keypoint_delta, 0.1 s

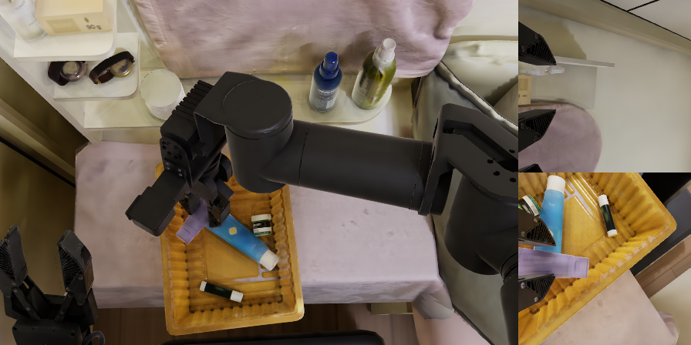R -108 879 167, -5 96 -28, -86 10 51, 34. L -250 605 85, 7 -72 69, 100 0 -10, 55. Camera 950, -2 97 25, 100 2 0

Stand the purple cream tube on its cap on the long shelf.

R501498502476502513521497486 L500500500496500501505500500
